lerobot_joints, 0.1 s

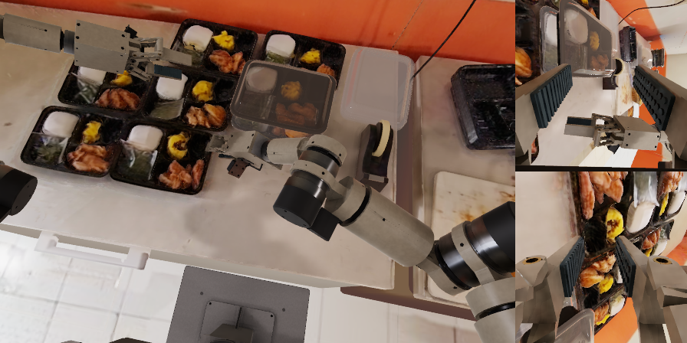R joints -21 103 27 -69 -123 -66 78, 463 81 123, 23 65 -72, 2 74 67, 28. L joints -146 -84 115 -82 -67 79 -48, 572 162 251, 26 -84 -48, -5 -51 86, 54. Camera 192 -61 764, 35 7 -94, 17 -98 -1
{"right_j1.pos": -20.8, "right_j2.pos": 103.1, "right_j3.pos": 26.7, "right_j4.pos": -68.9, "right_j5.pos": -122.8, "right_j6.pos": -66.0, "right_j7.pos": 77.6, "right_grip.pos": 37, "left_j1.pos": -146.2, "left_j2.pos": -83.9, "left_j3.pos": 114.8, "left_j4.pos": -82.1, "left_j5.pos": -67.5, "left_j6.pos": 79.0, "left_j7.pos": -47.9, "left_grip.pos": 71}

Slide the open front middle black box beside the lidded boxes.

{"right_j1.pos": -21.4, "right_j2.pos": 103.5, "right_j3.pos": 26.5, "right_j4.pos": -68.0, "right_j5.pos": -123.1, "right_j6.pos": -65.3, "right_j7.pos": 77.1, "right_grip.pos": 37, "left_j1.pos": -146.2, "left_j2.pos": -83.9, "left_j3.pos": 114.8, "left_j4.pos": -82.1, "left_j5.pos": -67.5, "left_j6.pos": 79.0, "left_j7.pos": -47.9, "left_grip.pos": 73}
